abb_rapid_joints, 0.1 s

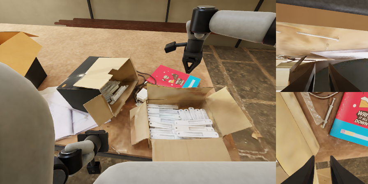R joints -73 35 -64 -91 -7 65 -85, 543 -155 205, -5 -4 -100, 94 -33 -3, 23. L joints -59 76 -120 -123 -112 31 -44, 332 215 44, 75 2 -66, -3 100 -1, 20. Torso joints 640. Base. Camera 65 62 553, 70 0 -71, 0 -100 0
T_ROB_R: MoveAbsJ [-72.9,34.6,-63.7,-90.9,-7.0,64.7,-85.2], vmax, fine, tool0;
T_ROB_R: g_MoveTo 23.1;
T_ROB_L: MoveAbsJ [-58.9,75.7,-119.9,-122.8,-112.3,30.9,-43.9], vmax, fine, tool0;
T_ROB_L: g_MoveTo 20.0;
Set_torso [640.0];
Set_base [0.0,0.0,0.0];

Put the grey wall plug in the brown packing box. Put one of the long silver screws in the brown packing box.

T_ROB_R: MoveAbsJ [-67.4,26.1,-59.8,-82.8,-7.8,73.6,-78.9], vmax, fine, tool0;
T_ROB_R: g_MoveTo 24.0;
T_ROB_L: MoveAbsJ [-58.2,76.6,-119.9,-122.8,-112.3,30.4,-44.2], vmax, fine, tool0;
T_ROB_L: g_MoveTo 20.3;
Set_base [0.0,0.0,-0.1];
